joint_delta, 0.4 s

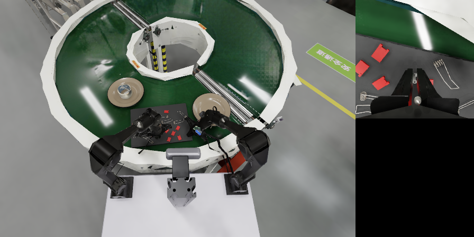R joints 29 99 -56 35 46 50, 255 -66 29, -2 45 -89, 73 62 29, 0. L joints -39 98 -67 0 64 -57, 243 108 48, -1 0 -100, -32 95 1, 6. Camera -138 11 997, 46 -2 -89, -4 -100 0

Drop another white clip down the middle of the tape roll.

R502516509501483496500 L500494498500502503494
